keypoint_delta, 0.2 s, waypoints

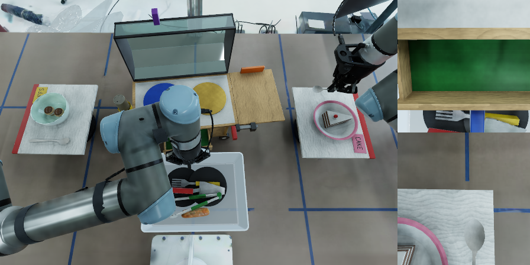R 464 653 409, -6 100 0, 1 0 100, 5. L -30 669 146, 1 98 -17, 99 1 10, 0. Camera 811, 0 94 35, 100 0 0

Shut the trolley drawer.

R500506500500499504500499494 L495499538497500500506500501
